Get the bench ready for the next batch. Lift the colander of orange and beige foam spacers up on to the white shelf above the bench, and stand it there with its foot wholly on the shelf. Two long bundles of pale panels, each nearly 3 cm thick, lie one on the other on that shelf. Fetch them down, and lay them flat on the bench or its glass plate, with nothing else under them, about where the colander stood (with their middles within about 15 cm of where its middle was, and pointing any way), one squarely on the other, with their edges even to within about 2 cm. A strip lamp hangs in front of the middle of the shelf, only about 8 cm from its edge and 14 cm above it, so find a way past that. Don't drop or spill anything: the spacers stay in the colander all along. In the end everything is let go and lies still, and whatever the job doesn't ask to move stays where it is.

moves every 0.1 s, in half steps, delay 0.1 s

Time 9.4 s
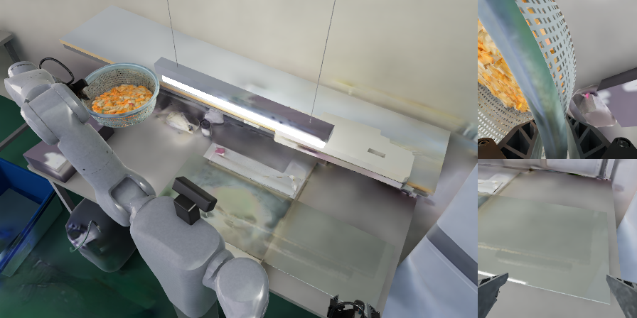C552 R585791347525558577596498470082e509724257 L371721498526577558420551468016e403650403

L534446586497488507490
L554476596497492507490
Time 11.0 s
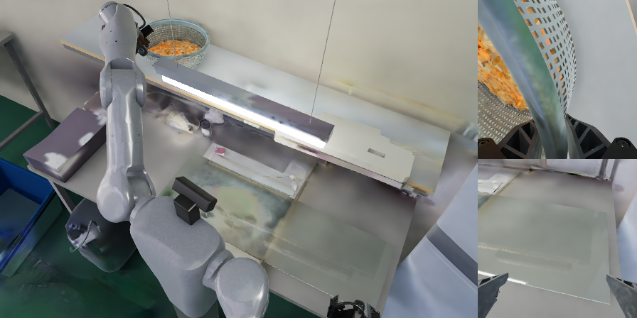C552 R585791347525558577596498470082e509724257 L412721557511582557421542455016e424670444

L498506497e490500500
L498506497
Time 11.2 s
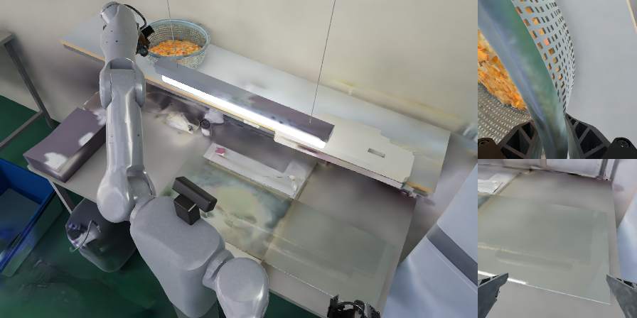C552 R585791347525558577596498470082e509724257 L412721557510582557421541455016e424670444

L496506498
L496504498
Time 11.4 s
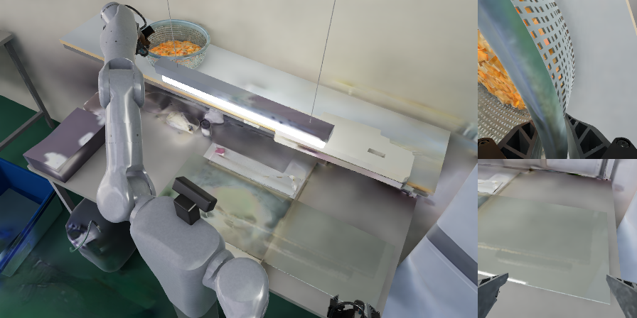C552 R585791347525558577596498470082e509724257 L412722557510582557421541455016e423670444

L496504498
L496504498
L497504499
L497502499
hold
L497502499498500501531
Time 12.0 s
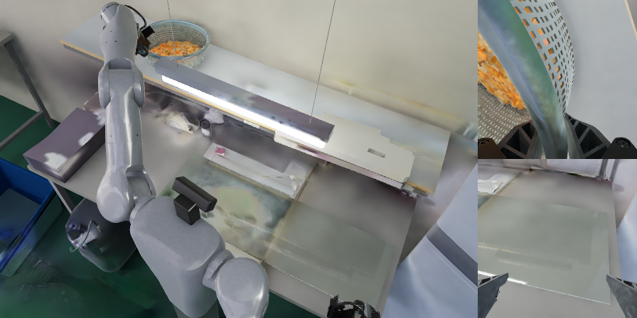C552 R585791347525558577596498470082e509724257 L412722557510582557421541455016e423670444

L497502499498500501531
L501500502500500500523
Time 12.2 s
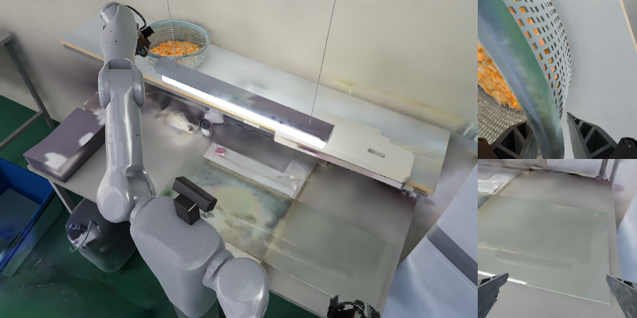C552 R585791347525558577596498470082e509724257 L411723556509583555421539454040e423670444

L506496501502502499505
L504496502
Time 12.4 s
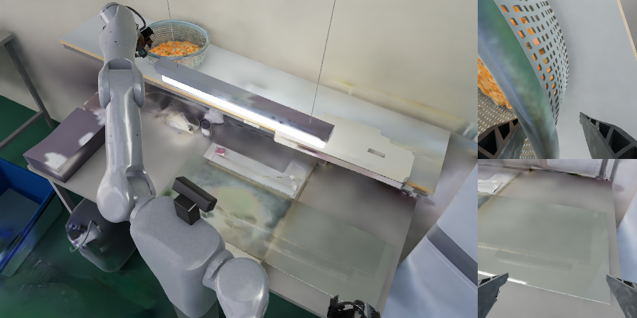C552 R585791347525558577596498470082e509724257 L411722556510582556421540455045e423670444

hold
hold
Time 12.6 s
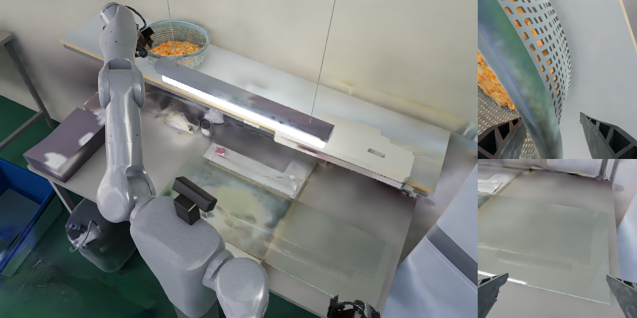C552 R585791347525558577596498470082e509724257 L411722557510582556420540455045e423670444

hold
hold
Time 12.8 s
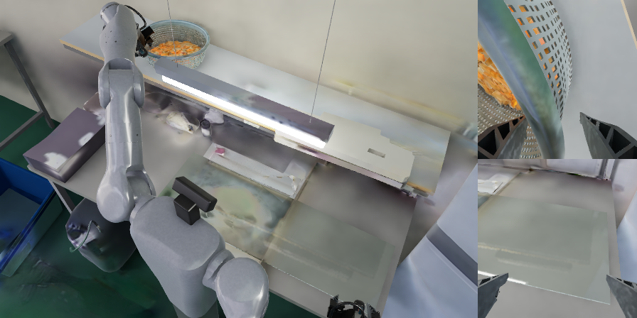C552 R585791347525558577596498470082e509724257 L412722556510582556420540455045e423670444

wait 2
L499488491
L498476482
L495446467
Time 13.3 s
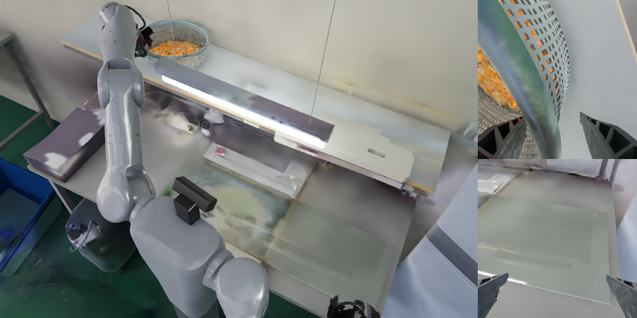C552 R585791347525558577596498470082e509724257 L411720555510582556420540455045e423668442

L493426454e471452450
L488434436494496487500e443456445
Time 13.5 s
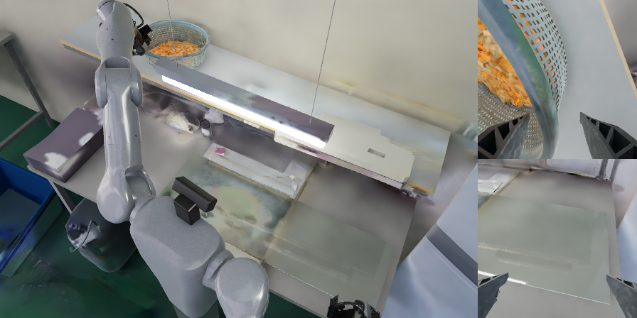C552 R585791347525558577596498470082e509724257 L409714550508583555420538454045e420664438

L495450426487494470500
L485506425474490455500
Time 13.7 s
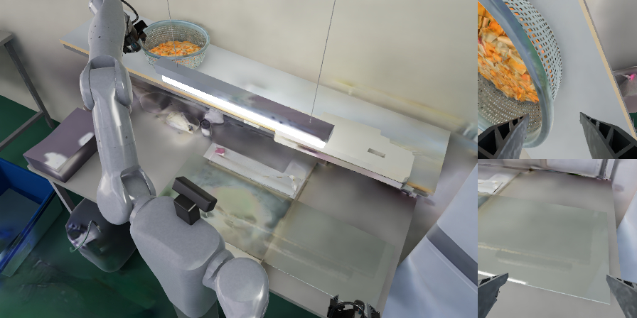C552 R585791347525558577596498470082e509724257 L409709542515585551425543450045e415661433

L481548430467486445500e388530489
L475572432462484441500e373552495
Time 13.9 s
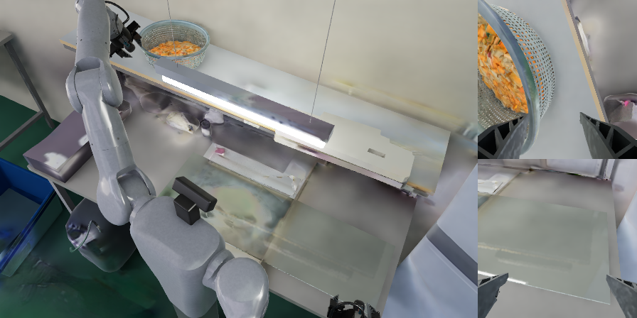C552 R585791347525558577596498470082e509724257 L406714534527587541436548440045e405663432

L490566436464486437500
L503560437464486440536
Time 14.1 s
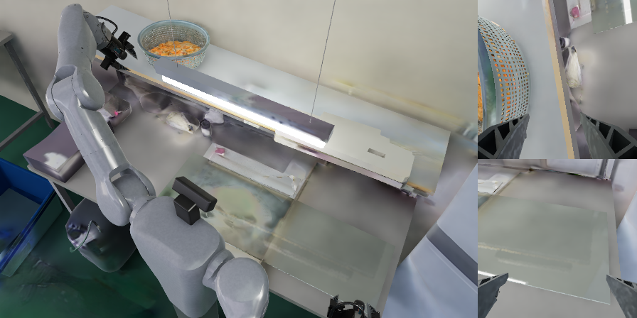C552 R585791347525558577596498470082e509724257 L405721527545584531451552430045e394669431

L515554437464484440536
L546542437462484441522e421554474
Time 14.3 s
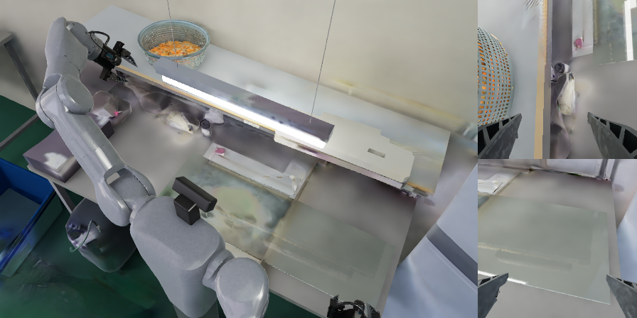C552 R585791347525558577596498470082e509724257 L407726521561576524467551421077e385674430

L573530436463486443505e433546469
L600516437465488442500
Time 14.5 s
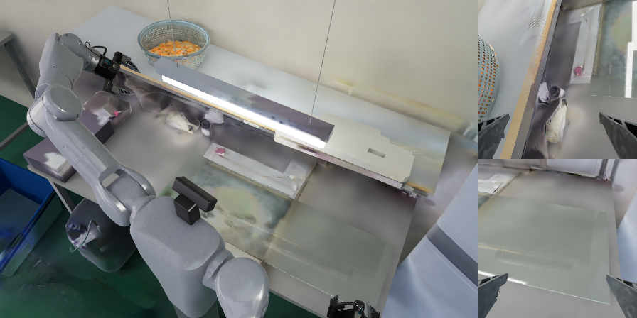C552 R585791347525558577596498470082e509724257 L414730514574564518482545412081e379678427

L605514438464488444500
R505490511503496501500 L606514439467490452500
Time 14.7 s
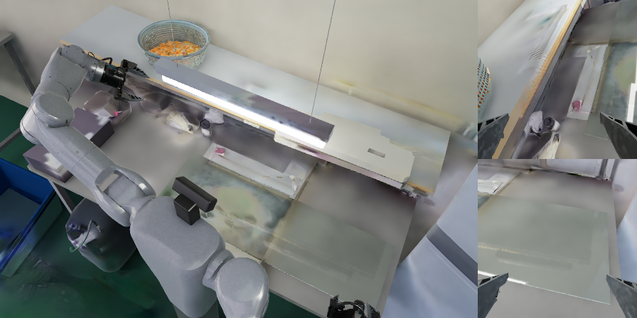C552 R585791347525558577596498470082e510724257 L425731509586550515496536407081e375680424

R512480521506494501500 L605514438470490455500
R526458545513488501500 L604510439474492462500
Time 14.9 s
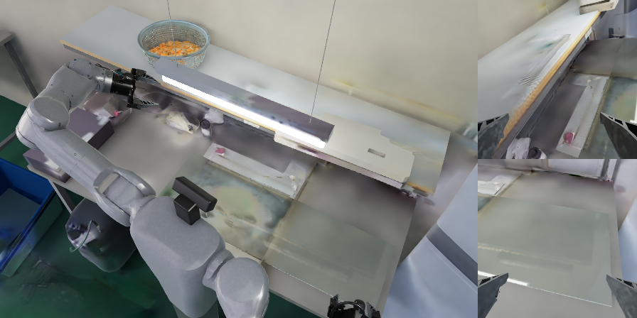C552 R586789349523557579596500472082e512724257 L436732503592536514505525403081e373681422

R535444561517482500500 L604510439477494470500e485508481
R542432573521478498500 L604506443483496478500e488504486
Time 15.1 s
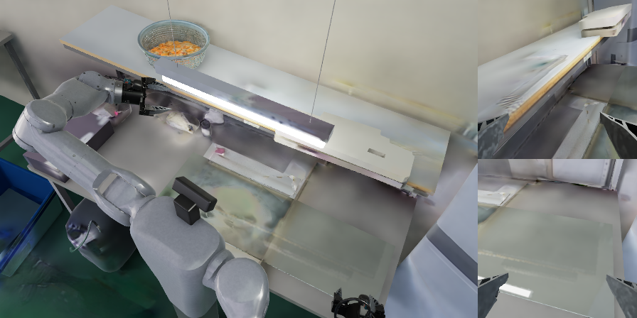C552 R588784355518552584598502478082e517726258 L446733498595527515511517402081e372681420

R543428577522476500500 L606502442488498482500
R544426579522476500500 L607502444492500488500
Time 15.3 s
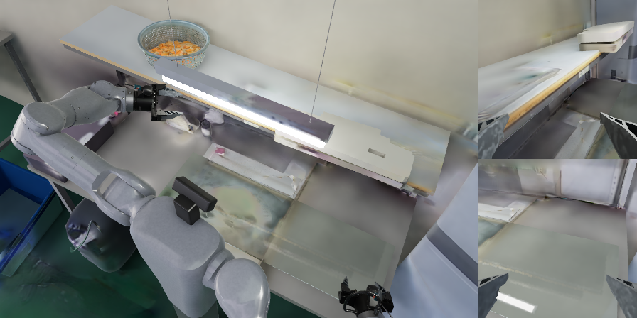C552 R592777362510545589599505486082e526727261 L457734493597521516513511402081e371682419

R544426582522476500500 L607500444495500493500
R544428582522476500500 L607500444495502496500
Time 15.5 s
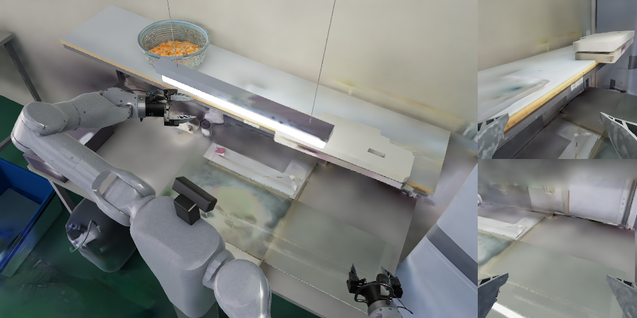C552 R597769370503538593600506495082e535727265 L468733488597518516515510402081e372681420

R542428580522476500500 L606502442494502495500
R542428580522476500500 L609502443495502493500
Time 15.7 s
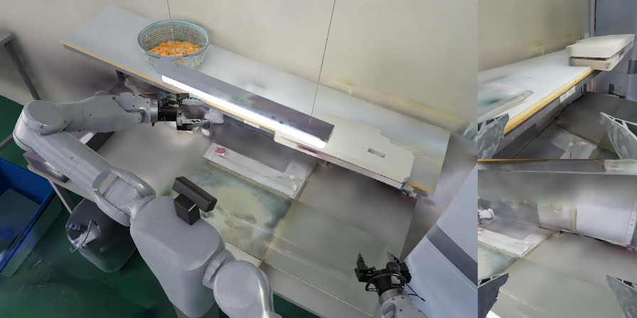C552 R601761377495529595600507504082e544726271 L479733483597517517516508402081e372682422

R541430581521476498500 L608502441495502493500
R541432581519474499500 L609500443495502493500e497564546
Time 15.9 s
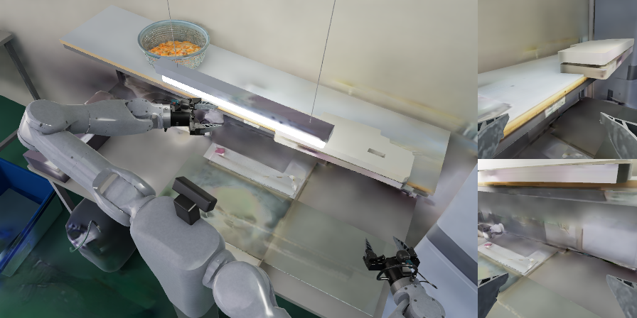C552 R605754385487521597599507512082e554722278 L490734478597515517516507402081e373686425

R541432581517474500500 L608500441494502495500e498594554
R541442581513478498500 L609496443494502492500
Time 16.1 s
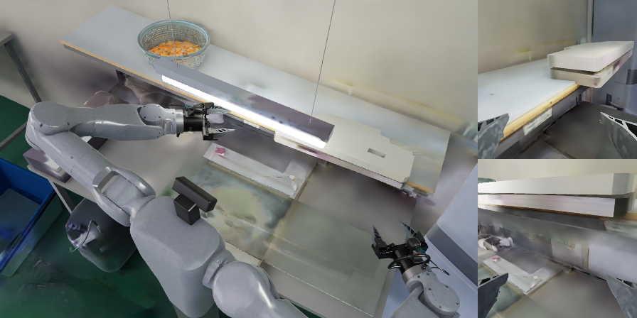C552 R610745392478512597597506522082e562716289 L501734473597515517517505402081e373696431

R538454581511482498500 L609496443495502489500
R536468577506486498500 L598492448492500488500
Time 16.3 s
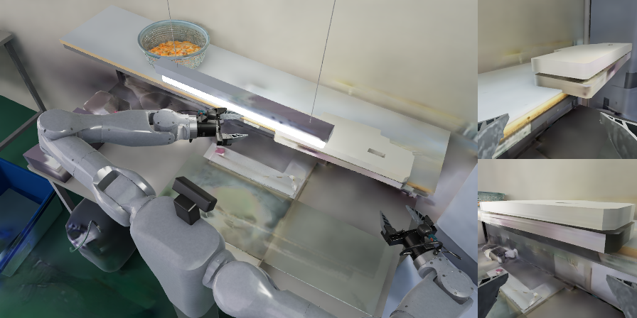C552 R614739400472506596596505528082e569712301 L511736467598515516515505401081e374716435

R536480574502490499500 L593482456491498487500e581714522
R528490558 L572474460495502486500
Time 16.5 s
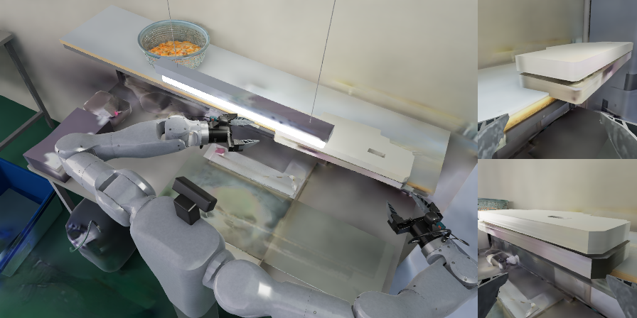C552 R618735407469504595595504531082e572711311 L520736464598512518518501402081e380737438

R518498544 L545486474500502493500
R507500522 L521496488
